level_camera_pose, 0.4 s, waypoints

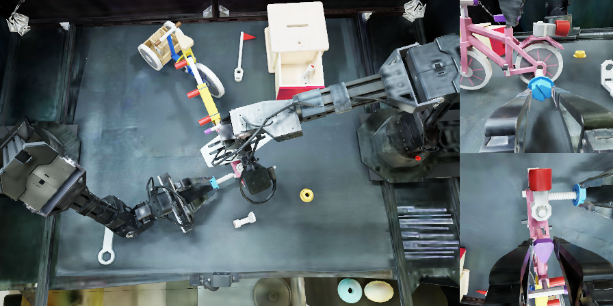R 1 790 253, -4 100 6, -90 -1 -43, 23. L -57 876 195, 90 -2 44, 44 6 -90, 24. Camera 914, -1 95 30, 100 1 0
R500698313496600506410499457023 L486719299590498544544506410024

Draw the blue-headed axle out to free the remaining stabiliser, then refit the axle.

R500698314496600506410499457000 L487719299590499544544507410000
